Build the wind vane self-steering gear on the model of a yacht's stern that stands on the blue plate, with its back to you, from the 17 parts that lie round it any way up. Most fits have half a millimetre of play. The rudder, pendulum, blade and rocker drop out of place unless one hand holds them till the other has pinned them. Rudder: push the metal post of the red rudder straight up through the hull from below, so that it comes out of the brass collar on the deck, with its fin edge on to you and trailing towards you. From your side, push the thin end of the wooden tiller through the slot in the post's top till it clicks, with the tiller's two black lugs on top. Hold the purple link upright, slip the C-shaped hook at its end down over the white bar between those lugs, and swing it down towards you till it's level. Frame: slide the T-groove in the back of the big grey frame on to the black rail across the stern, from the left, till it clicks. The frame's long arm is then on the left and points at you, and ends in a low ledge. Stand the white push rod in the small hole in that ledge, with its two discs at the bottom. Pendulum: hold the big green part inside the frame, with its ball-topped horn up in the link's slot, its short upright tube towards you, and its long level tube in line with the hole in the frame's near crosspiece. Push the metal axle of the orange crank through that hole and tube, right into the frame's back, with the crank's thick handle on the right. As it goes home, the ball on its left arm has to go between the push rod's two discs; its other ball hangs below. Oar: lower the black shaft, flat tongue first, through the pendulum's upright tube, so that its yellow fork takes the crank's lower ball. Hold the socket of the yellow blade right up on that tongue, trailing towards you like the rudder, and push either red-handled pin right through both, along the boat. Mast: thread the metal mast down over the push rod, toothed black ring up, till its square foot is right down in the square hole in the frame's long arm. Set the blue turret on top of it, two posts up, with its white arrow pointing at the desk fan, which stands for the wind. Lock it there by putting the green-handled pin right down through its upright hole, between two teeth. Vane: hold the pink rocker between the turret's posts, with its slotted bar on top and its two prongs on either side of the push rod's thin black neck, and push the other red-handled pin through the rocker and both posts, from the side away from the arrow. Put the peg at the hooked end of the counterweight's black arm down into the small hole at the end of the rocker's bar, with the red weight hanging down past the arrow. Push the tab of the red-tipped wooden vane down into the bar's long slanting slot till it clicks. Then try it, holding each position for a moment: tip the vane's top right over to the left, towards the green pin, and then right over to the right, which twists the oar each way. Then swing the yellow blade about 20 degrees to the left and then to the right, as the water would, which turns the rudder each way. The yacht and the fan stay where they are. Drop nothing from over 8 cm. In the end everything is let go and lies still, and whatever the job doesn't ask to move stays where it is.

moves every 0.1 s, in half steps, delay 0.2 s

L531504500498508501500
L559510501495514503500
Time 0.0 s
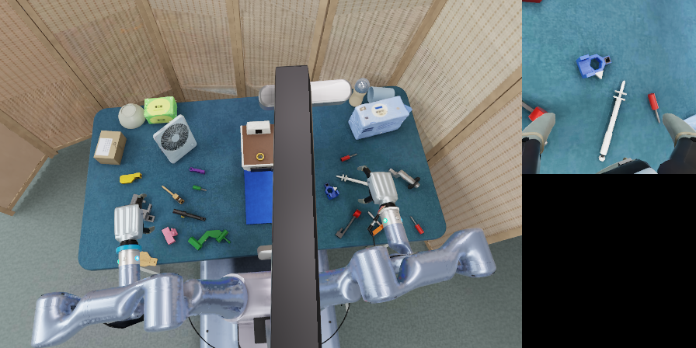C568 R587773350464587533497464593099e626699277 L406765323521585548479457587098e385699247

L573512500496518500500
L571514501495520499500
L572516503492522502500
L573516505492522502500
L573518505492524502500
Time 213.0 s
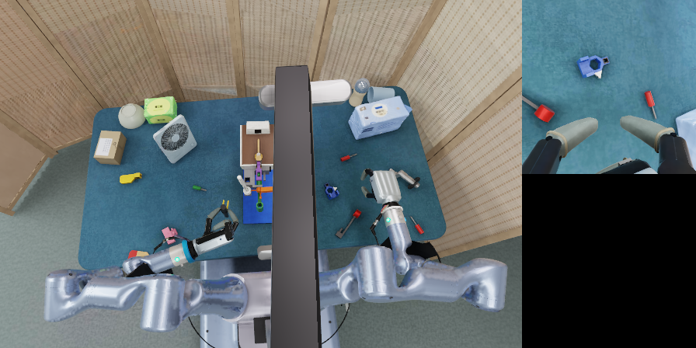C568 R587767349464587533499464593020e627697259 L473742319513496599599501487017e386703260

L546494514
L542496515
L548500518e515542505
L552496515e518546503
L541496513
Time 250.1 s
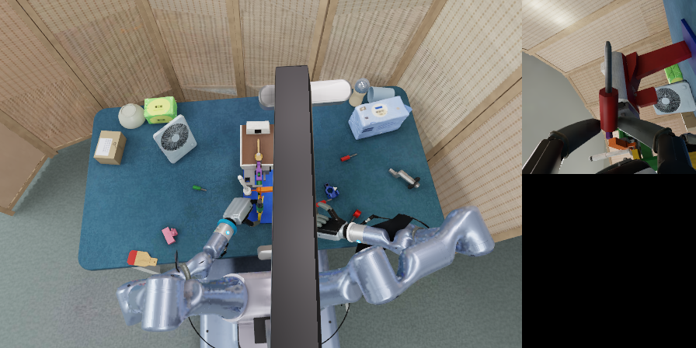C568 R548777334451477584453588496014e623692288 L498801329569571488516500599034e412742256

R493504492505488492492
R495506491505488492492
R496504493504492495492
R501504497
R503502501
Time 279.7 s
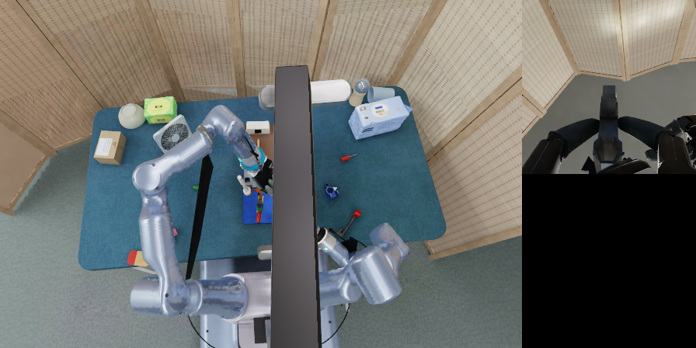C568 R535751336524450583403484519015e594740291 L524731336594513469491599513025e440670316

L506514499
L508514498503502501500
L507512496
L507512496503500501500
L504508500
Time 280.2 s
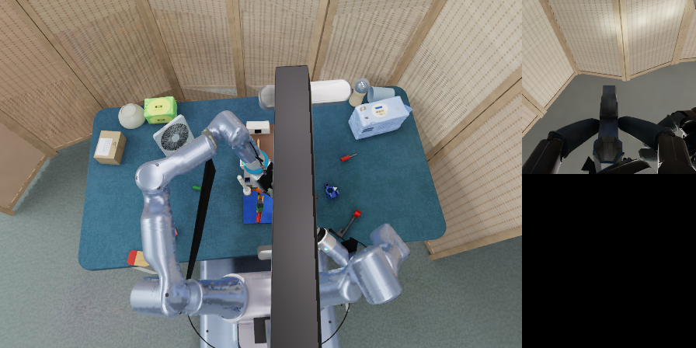C568 R535751336524450583403484519015e594740290 L526735335594514468490598515025e441671316

L501504502
hold
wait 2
L512504493501498502494
L519508486503498501494
L522506482503500501500
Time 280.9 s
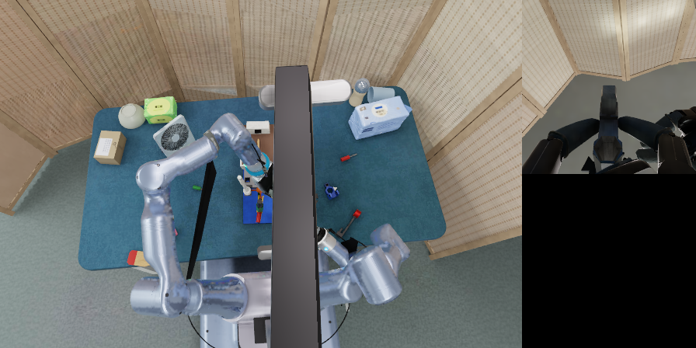C568 R535751336524450583403484519015e594740290 L527736335594515468489598517023e441671317

L513504490
L512502493
L513504494
L514504496
L512502497
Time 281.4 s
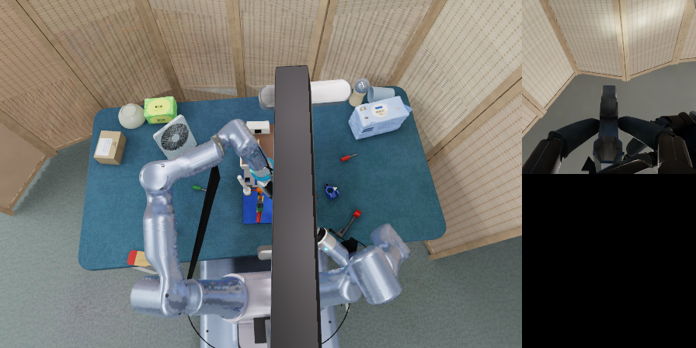C568 R535751336524450583403484519015e594740290 L531737332594516469489598518018e443670317

L512502497
L512502497
L508502498
L504500500500500500485
L500500500500500500485
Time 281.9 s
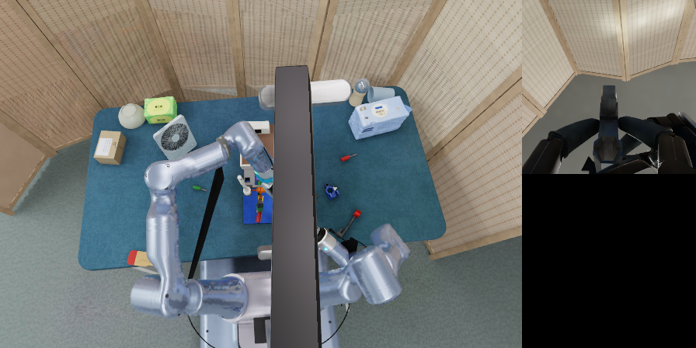C568 R535751336524450583403484519015e594740290 L534738331594516469489598518018e446671317

hold
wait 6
R500498500500500500520
R500498500500500500520
R500498500500500500515
R498508504498500497505
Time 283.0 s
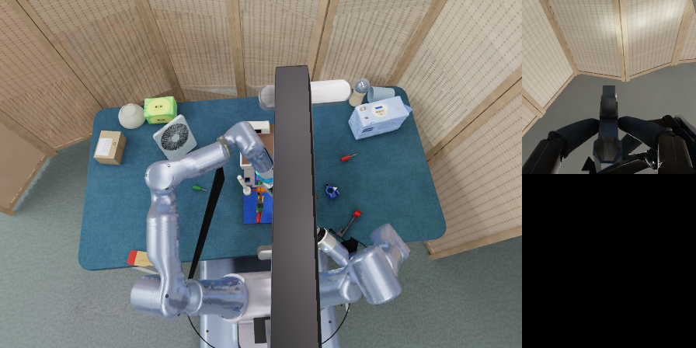C568 R535752336524450583403485519015e594740290 L535738331594516469489598518005e446671317

R498508504
R498508504
R499506503 L503498498
R498510492 L503498498
R494516483 L503498498
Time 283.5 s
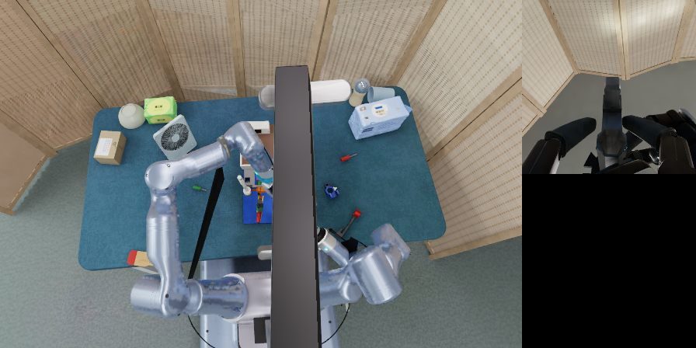C568 R535751336524449583403485518024e594740290 L534738331594517469488598518005e446671317

R495512484
R494508483
R494508483
R492508479
R494506483
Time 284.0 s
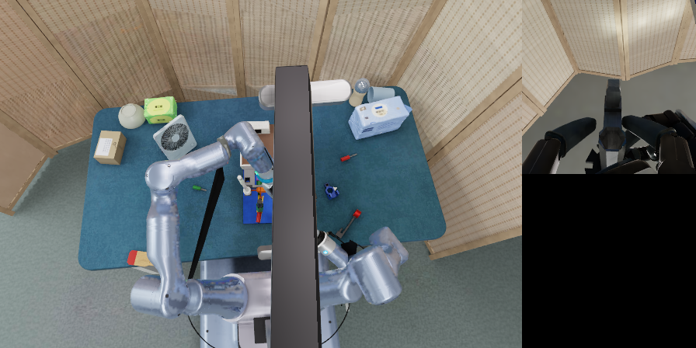C568 R535753334524449583403485519024e594742288 L535738331594517469488598518005e446671317

R494508483
R492508484e498510478
R492508484e500510477
R497504490
R497502495
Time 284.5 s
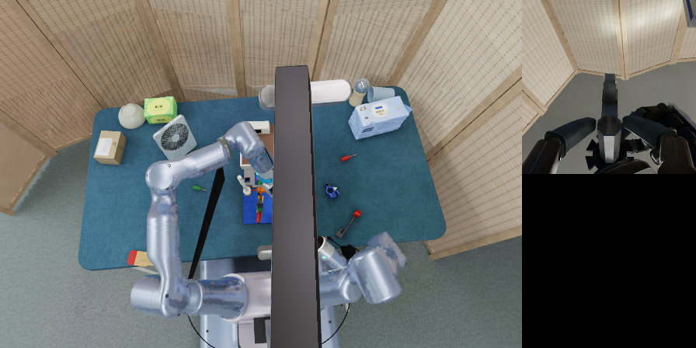C568 R534755330524450583403485519024e592744285 L535738331594516469489598517005e446671317

R495500496
R498500497
R498500497
R498500497
hold
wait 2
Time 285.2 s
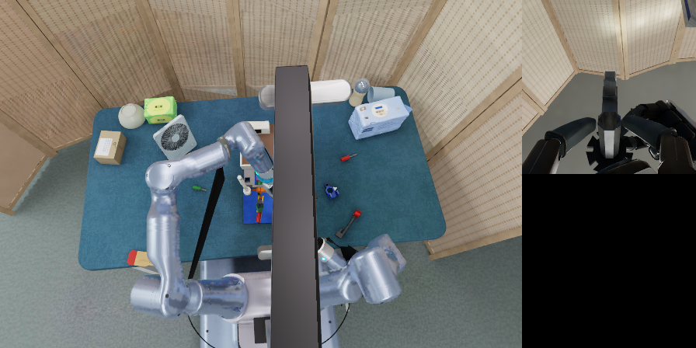C568 R533756329524450583403485519024e593744283 L535738331594516469489598518005e446671317

R513516494489494509500 L490478518
R527532491479488515500 L481458535499498498500
R528530492477490512500 L468448536497494499500
R527522498477494509500 L459448525495494499500
R527518502478494511500 L455448523495494499500
R518510503487496506500 L470470516497496499500
R515508502489496505500e521490485 L467472511496496498500
